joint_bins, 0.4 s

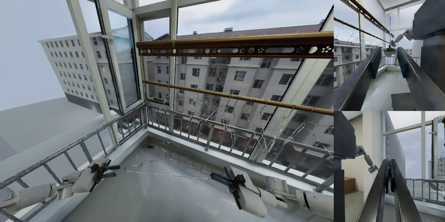R joints -46 39 0 -86 23 -69 31, 305 -199 31, 12 91 41, 99 -13 0, 2. L joints -110 -55 151 -57 14 -93 -45, 363 244 -24, -10 -93 34, -99 11 0, 28. Torso joints 47. Base. Camera 49 -1 470, 88 0 -47, 0 -100 0

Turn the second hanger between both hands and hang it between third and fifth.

128 128 128 128 128 128 128 0 133 130 128 104 128 149 127 77 128 128 128 128
